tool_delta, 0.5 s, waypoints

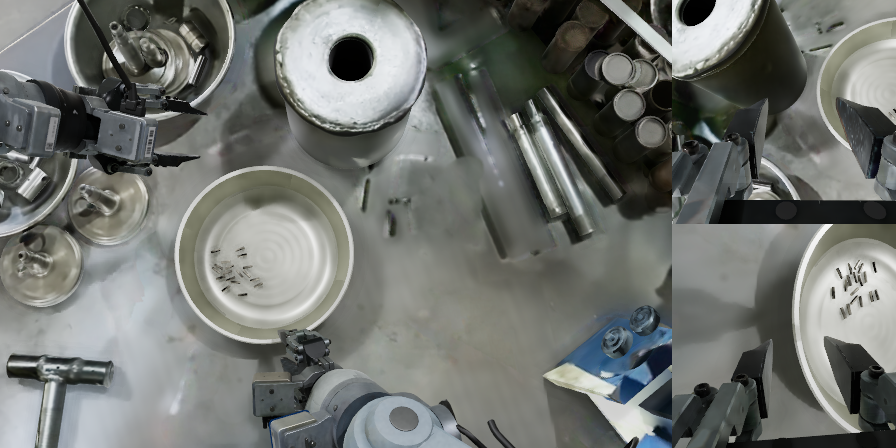R -63 1095 16, -39 85 34, -8 -40 91, 36. L -150 918 237, 68 73 10, -19 31 -93, 45. Camera 1160, 0 99 15, 100 0 0

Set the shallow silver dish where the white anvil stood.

R507510430499501500510 L500500500500500500501
